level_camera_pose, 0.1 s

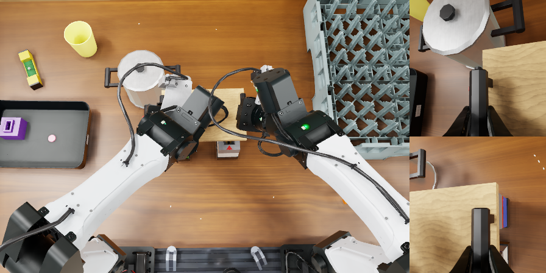R 84 724 294, -34 80 50, 93 38 2, 14. L -100 725 290, -31 74 60, 93 37 2, 14. Camera 898, -1 95 30, 100 1 0
R521681323466580550593538502014 L475681323469574560593537502014

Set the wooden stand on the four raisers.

R521682322465578552592540502000 L473682322470573562593536502000
